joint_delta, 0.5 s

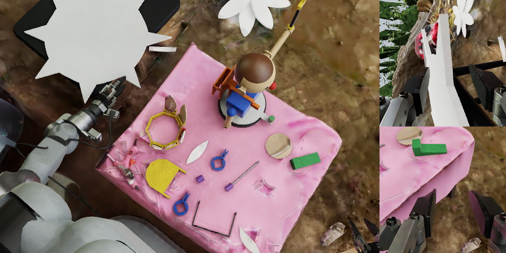R joints 20 14 -97 83 66 11 -31, 474 -343 152, 47 56 -68, 76 -64 0, 41. L joints 74 -61 -29 -45 67 -18 -37, 405 508 -42, 96 7 -28, -28 -1 -96, 45. Camera 158 -1 1275, 20 16 -97, 64 -77 0

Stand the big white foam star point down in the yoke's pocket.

R500500500500500500500499 L427492518572517491494495
